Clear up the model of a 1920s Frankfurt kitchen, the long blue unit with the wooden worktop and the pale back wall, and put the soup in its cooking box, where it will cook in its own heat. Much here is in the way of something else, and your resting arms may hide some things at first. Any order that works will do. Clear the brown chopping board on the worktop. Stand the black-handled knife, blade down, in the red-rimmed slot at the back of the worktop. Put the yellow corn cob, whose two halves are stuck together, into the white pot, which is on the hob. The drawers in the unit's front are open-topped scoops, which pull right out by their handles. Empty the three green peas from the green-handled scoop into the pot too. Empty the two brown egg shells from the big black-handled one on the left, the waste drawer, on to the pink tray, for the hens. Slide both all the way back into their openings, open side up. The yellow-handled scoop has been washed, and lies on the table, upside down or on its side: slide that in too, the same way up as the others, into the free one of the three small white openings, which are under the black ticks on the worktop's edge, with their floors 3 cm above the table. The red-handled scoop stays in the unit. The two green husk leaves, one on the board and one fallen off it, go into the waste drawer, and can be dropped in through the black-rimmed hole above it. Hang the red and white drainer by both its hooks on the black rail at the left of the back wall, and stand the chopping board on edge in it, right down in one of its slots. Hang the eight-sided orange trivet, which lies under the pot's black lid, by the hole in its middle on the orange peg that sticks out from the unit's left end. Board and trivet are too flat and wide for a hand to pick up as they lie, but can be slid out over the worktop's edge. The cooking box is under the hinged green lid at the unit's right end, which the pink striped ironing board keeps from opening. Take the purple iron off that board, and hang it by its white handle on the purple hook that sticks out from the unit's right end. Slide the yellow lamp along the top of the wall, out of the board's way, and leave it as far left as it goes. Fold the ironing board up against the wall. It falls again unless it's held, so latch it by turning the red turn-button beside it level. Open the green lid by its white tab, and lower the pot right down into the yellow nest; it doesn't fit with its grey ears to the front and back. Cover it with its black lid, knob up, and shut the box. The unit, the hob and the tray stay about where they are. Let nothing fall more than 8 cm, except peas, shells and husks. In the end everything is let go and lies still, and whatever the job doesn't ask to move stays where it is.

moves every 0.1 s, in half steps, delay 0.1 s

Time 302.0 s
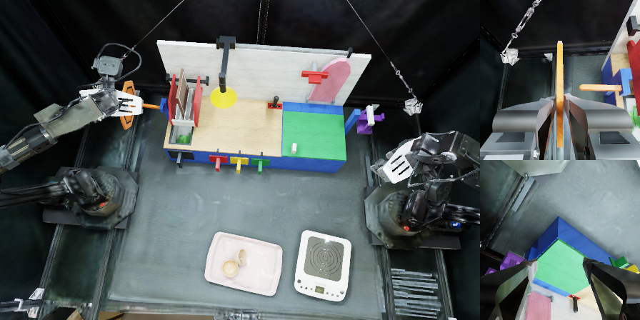C568 R595685326484596521580501560049 L418689367492579561401486505006

L529496513503506502494
L520492510503506502494
L511492509503504502494
L509490508504504500494
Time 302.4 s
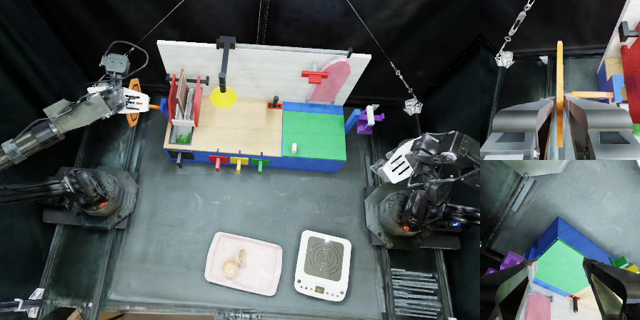C568 R595685326484596521580501560049 L421690369492579561401487505006

L509492508503504502494
L508492507503504502494
L510492506503506502494
L509492505503506502494
L508492507503506502494
L508492507503506502494
L508492507503504502494
L508492507
L508492507503504502494
L509496505503506502494
L510498503502506504494
L512502500502506504494
L512508496502506504494
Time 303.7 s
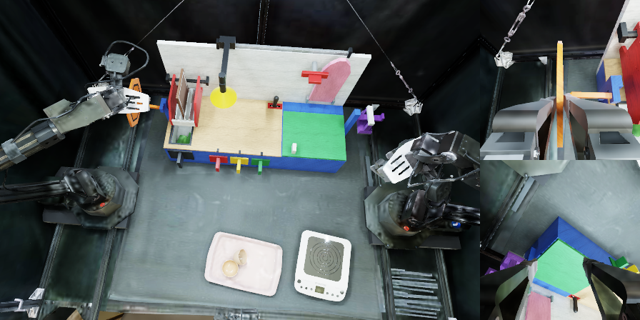C568 R595685326484596521580501560049 L422690369493579561401487505006

L509512496501506505494
L508510498501506505494
L504508500501506505494
L503506502501504505494
